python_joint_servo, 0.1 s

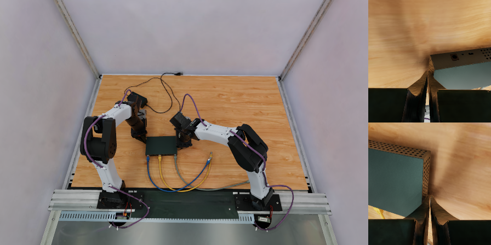R joints 50 118 81 -31 -3 45, 260 54 16, 21 32 -93, 12 -95 -30, 0. L joints -7 109 70 -51 13 -12, 293 228 22, -2 -23 -97, 10 -97 22, 0. Camera -152 20 963, 51 1 -86, 1 -100 0
right.servo_j([0.867, 2.058, 1.411, -0.542, -0.046, 0.789])
right.gripper.move(0.000)
left.servo_j([-0.114, 1.894, 1.216, -0.886, 0.224, -0.210])
left.gripper.move(0.000)

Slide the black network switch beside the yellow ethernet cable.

right.servo_j([0.896, 2.173, 1.591, -0.527, -0.047, 0.833])
left.servo_j([-0.030, 1.972, 1.321, -0.943, 0.250, -0.100])
